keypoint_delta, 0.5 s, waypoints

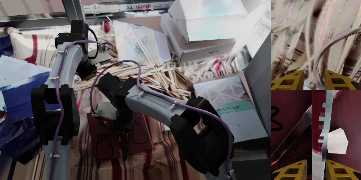R -40 841 327, -10 100 2, 17 0 99, 20. L -182 829 532, 1 98 21, 52 18 -84, 21. Camera 864, 0 88 48, 100 0 0

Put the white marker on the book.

R502496504501499513497499485 L500500500502501496498499504
